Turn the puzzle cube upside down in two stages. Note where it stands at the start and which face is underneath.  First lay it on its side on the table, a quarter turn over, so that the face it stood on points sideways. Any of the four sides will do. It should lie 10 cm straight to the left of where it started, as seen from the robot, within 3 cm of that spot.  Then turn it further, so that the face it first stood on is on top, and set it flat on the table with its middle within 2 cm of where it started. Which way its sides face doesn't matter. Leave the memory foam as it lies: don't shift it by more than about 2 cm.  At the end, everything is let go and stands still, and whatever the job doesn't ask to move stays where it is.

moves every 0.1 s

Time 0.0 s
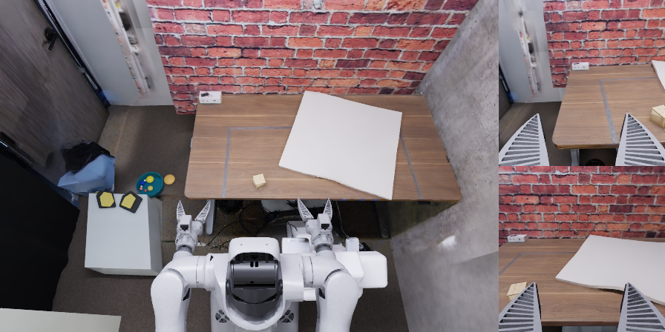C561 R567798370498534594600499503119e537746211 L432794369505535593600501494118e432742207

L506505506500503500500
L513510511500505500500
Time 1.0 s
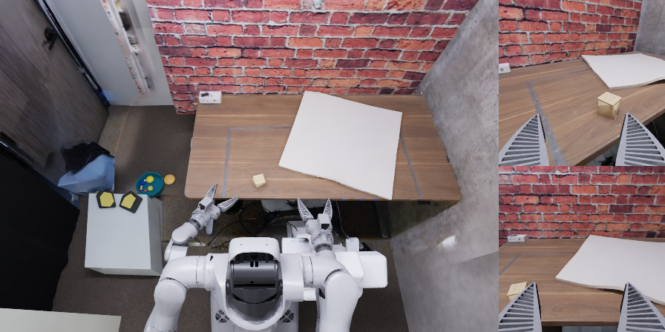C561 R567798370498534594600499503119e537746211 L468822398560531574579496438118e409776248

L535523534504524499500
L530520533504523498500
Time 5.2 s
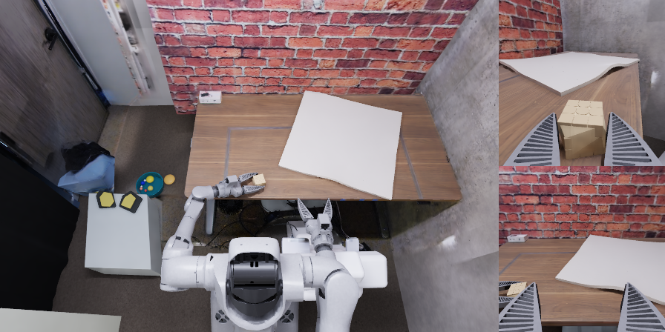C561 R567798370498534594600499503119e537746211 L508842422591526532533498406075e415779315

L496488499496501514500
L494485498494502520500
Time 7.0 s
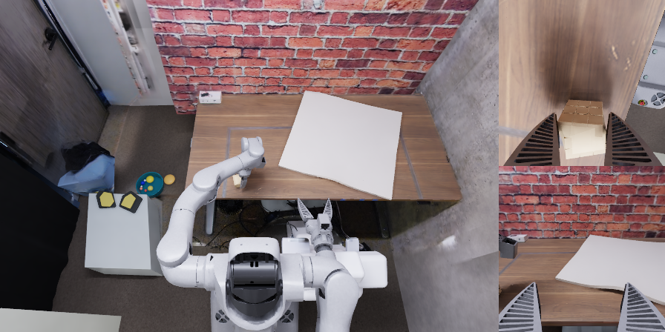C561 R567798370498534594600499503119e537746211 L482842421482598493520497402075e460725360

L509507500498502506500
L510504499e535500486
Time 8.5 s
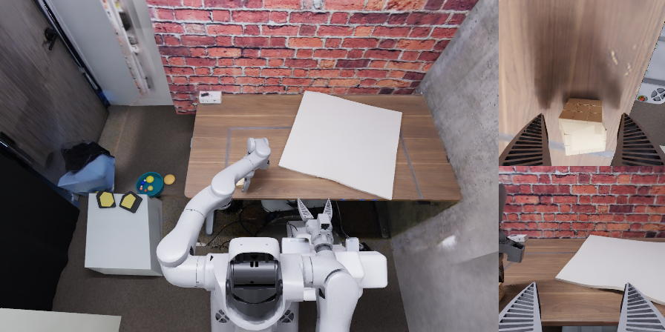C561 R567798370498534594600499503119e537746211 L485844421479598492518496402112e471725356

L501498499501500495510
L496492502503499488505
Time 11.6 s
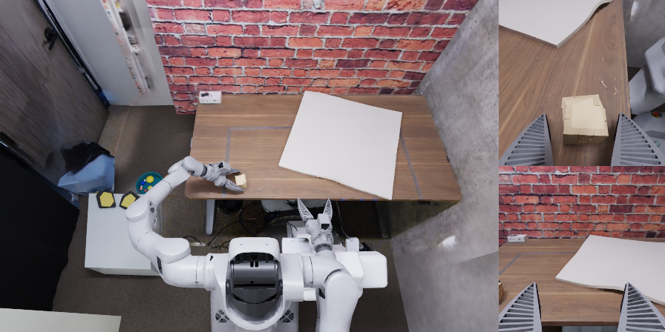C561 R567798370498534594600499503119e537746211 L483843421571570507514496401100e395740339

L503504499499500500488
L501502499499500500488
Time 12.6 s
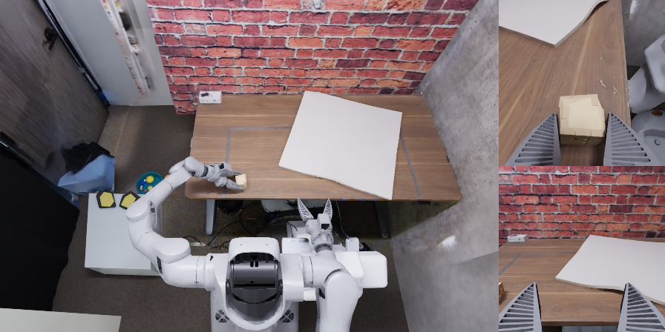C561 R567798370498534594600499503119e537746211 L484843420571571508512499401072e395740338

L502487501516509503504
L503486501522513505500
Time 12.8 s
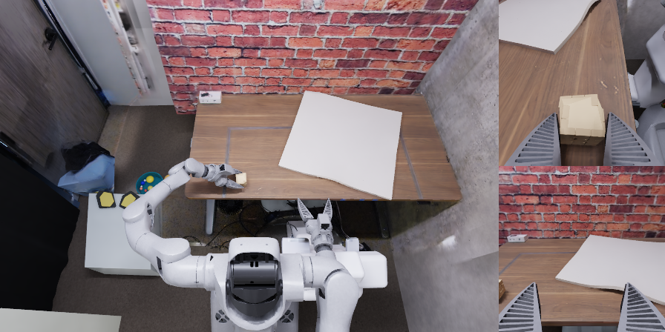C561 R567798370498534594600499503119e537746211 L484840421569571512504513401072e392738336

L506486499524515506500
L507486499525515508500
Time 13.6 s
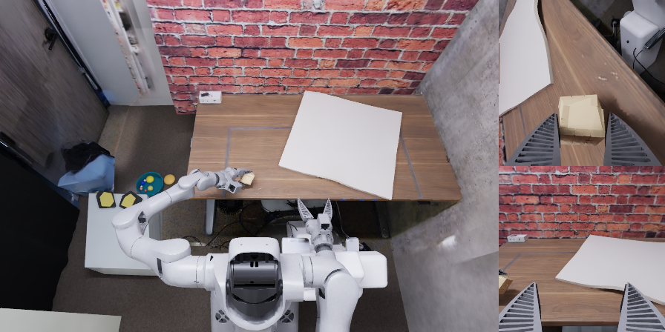C561 R567798370498534594600499503119e537746211 L494832420556575537451565442072e387737331

L517498499521514515500
L517497501521514516500
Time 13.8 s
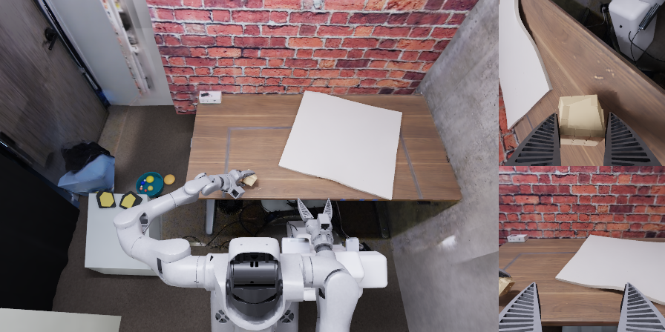C561 R567798370498534594600499503119e537746211 L497832419551575543438566458072e388738332

L518497502520514517500
L518499503519514518500
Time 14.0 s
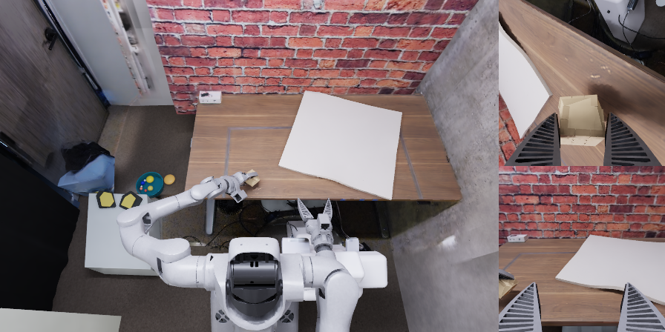C561 R567798370498534594600499503119e537746211 L500833418545575548425561475072e390739334

L518500503518514519500
L517501502518514519500
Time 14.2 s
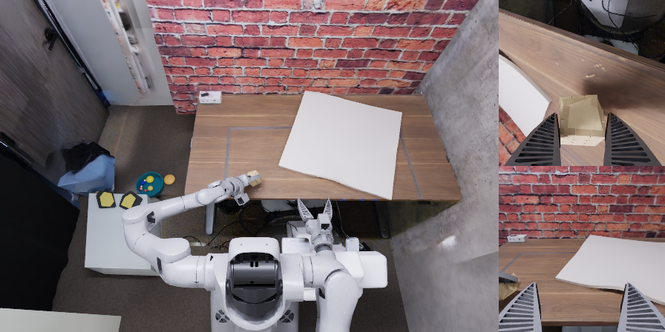C561 R567798370498534594600499503119e537746211 L503835418539575554415551491072e394741337

L517502502517515520500
L516505501515515522500
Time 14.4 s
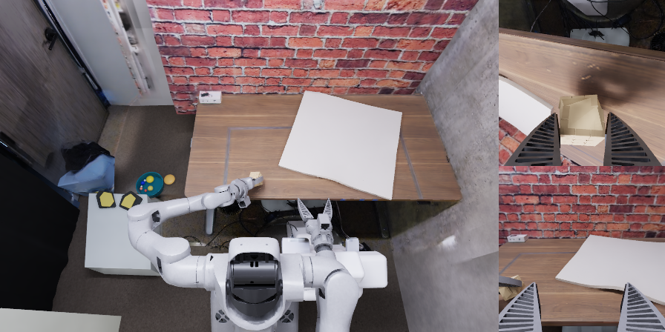C561 R567798370498534594600499503119e537746211 L506837417533574559407537505072e398743340

L513506503514515523500e523510514
L512508503514515523500e524510513
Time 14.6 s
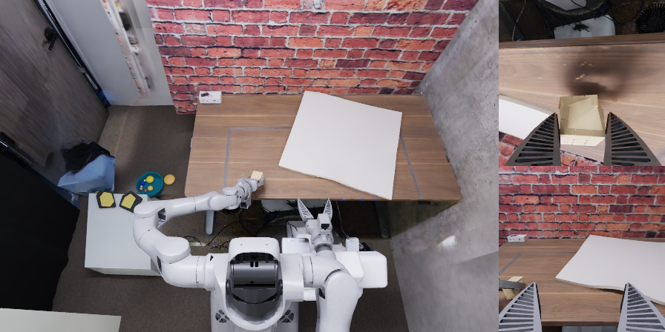C561 R567798370498534594600499503119e537746211 L508839418527572563404520519072e402744343

L509515498510512519500
L508514499508510516500
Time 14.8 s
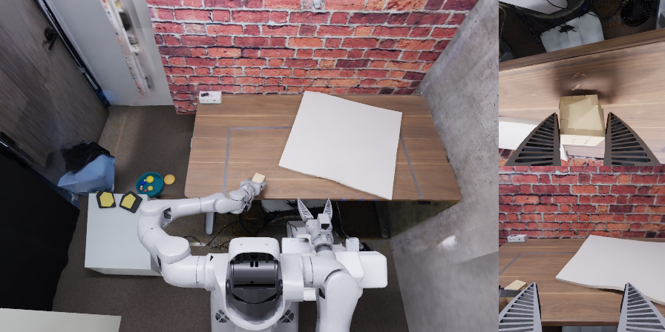C561 R567798370498534594600499503119e537746211 L509843417523572566404505528072e407746345

L504507503505505509500
L503503502
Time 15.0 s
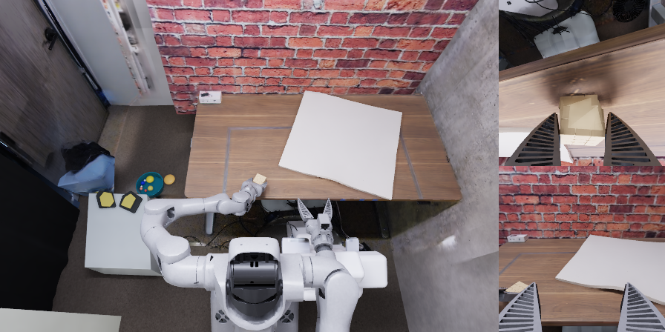C561 R567798370498534594600499503119e537746211 L510845417521571567405500530072e409747346

L501500503
hold
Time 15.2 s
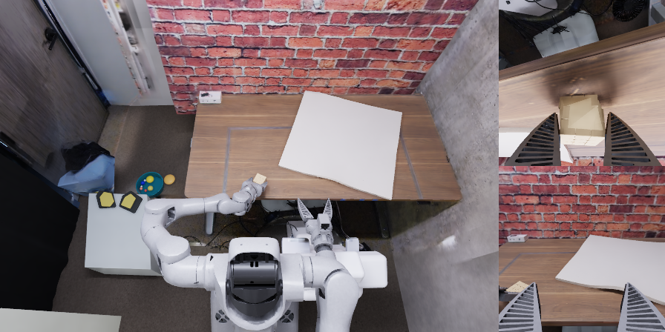C561 R567798370498534594600499503119e537746211 L510845417521571567405500530072e410747346

hold
hold
hold
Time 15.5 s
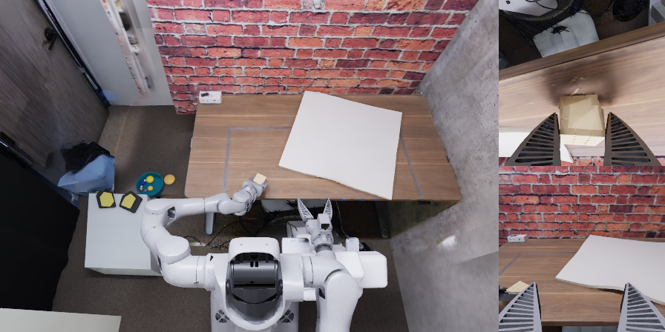C561 R567798370498534594600499503119e537746211 L510845417521571567405500530072e410747346

L499500501500500500536
L499500501500500500536
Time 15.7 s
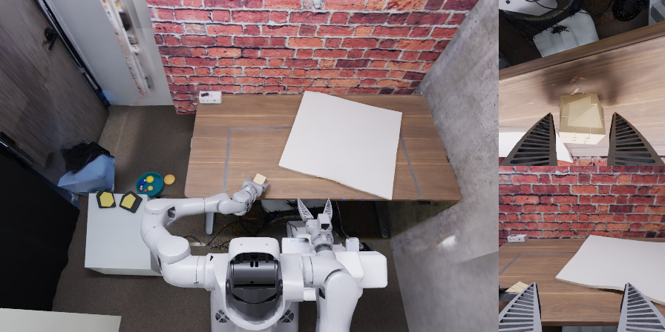C561 R567798370498534594600499503119e537746211 L510845417521571567405500530094e410747346

L498496497500500500522
L496492493
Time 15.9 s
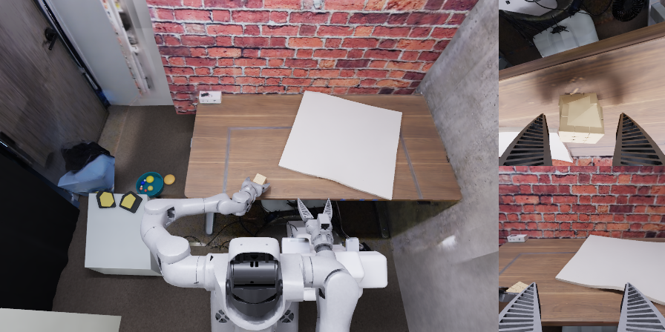C561 R567798370498534594600499503119e537746211 L509844417521571567405500530106e409746346

L494480484
L491470478
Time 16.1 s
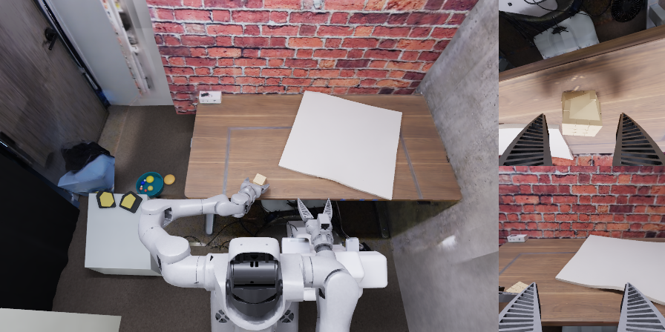C561 R567798370498534594600499503119e537746211 L508840413521571567405499530106e406745345

L490461478
L490456479
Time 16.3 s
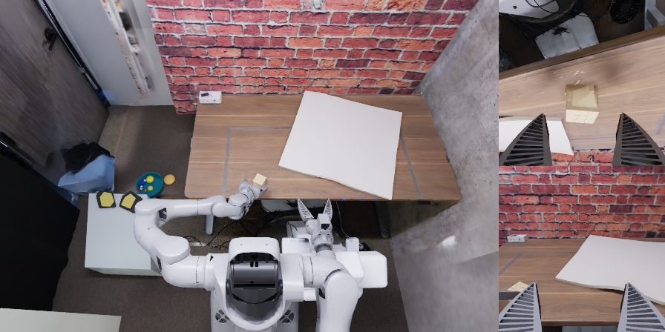C561 R567798370498534594600499503119e537746211 L506832408521571567405500530106e402741344

L493465486
L496477492
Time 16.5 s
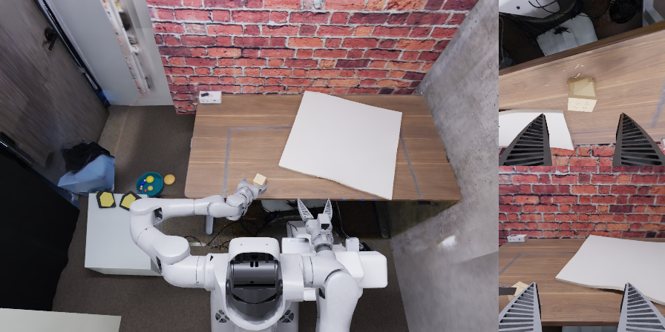C561 R567798370498534594600499503119e537746211 L505825406521571567405500530106e399739343

L498489497
L500495499
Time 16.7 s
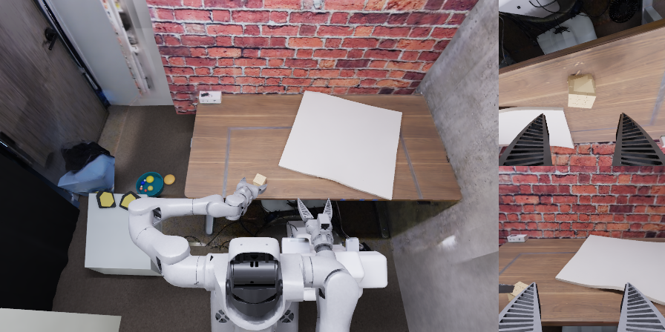C561 R567798370498534594600499503119e537746211 L505824405521571567405500530106e399738343

hold
Le498503497
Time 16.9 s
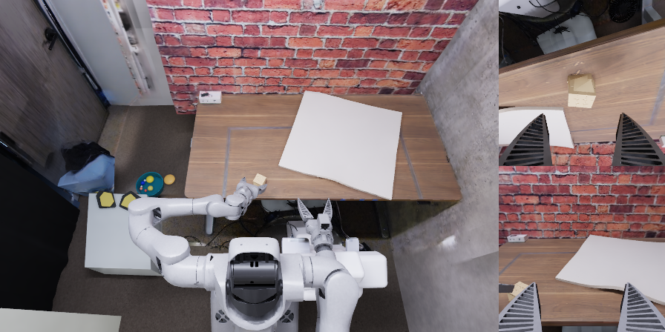C561 R567798370498534594600499503119e537746211 L505823406521571568405500530106e398738343

Le498503497
L500503496
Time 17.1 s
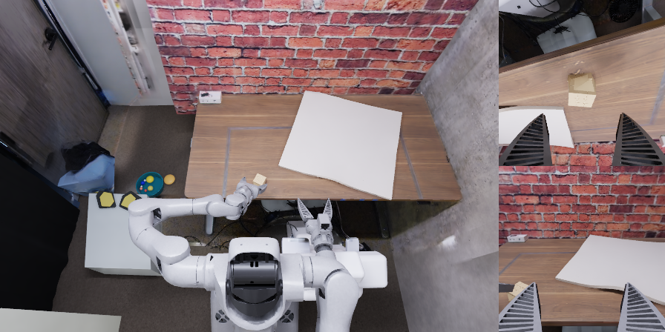C561 R567798370498534594600499503119e537746211 L505823405521571567405500530106e398738342

hold
hold
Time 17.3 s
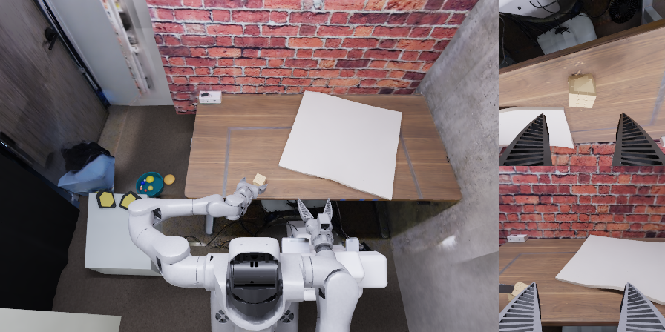C561 R567798370498534594600499503119e537746211 L505823405521571567405500530106e398738342

hold
hold
hold
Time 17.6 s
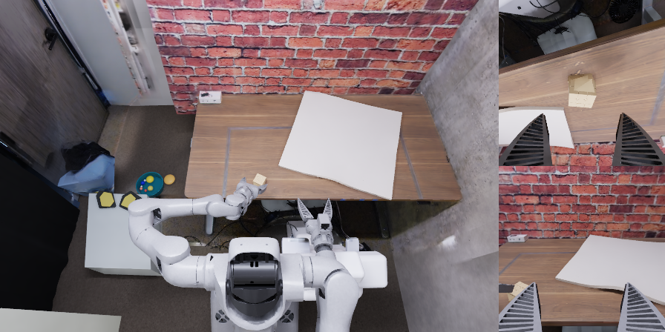C561 R567798370498534594600499503119e537746211 L505823405521571567405500530106e398738342

hold
hold
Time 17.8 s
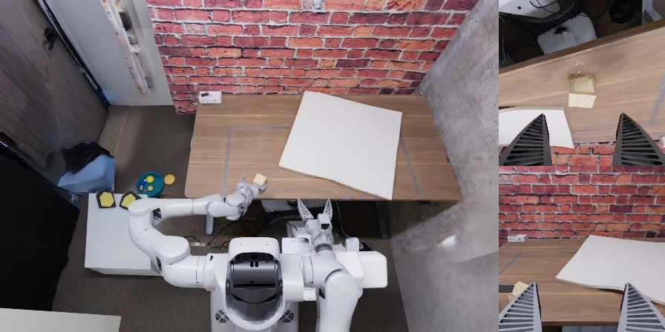C561 R567798370498534594600499503119e537746211 L505823405521571567405500530106e398738342

hold
hold
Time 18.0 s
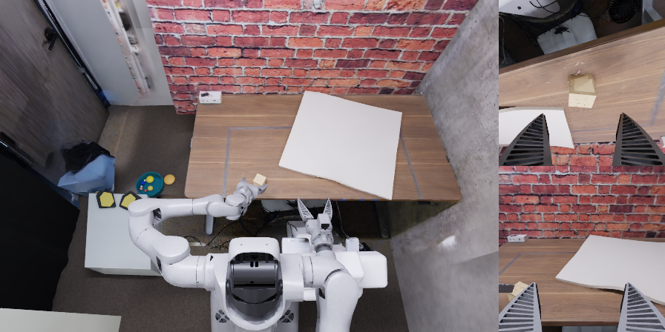C561 R567798370498534594600499503119e537746211 L505823405521571567405500530106e398738342

hold
hold
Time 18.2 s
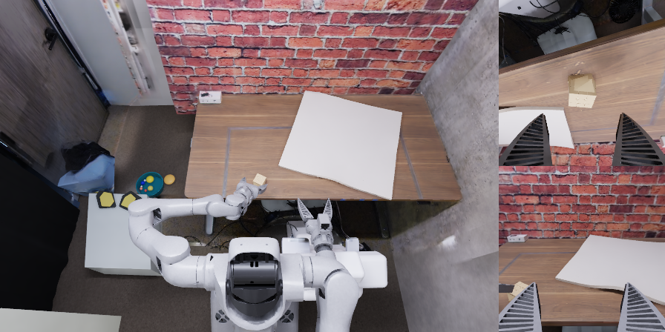C561 R567798370498534594600499503119e537746211 L505823405521571567405500530106e398738342

hold
hold
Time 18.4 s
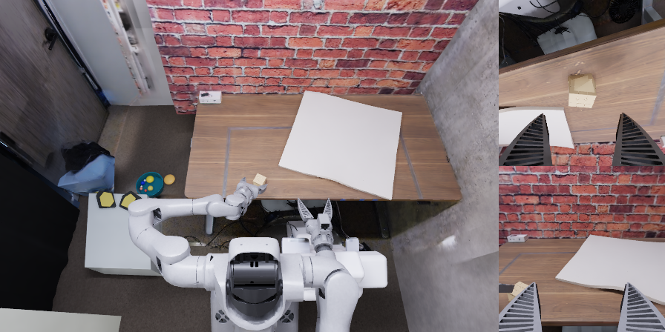C561 R567798370498534594600499503119e537746211 L505823405521571567405500530106e398738342

done
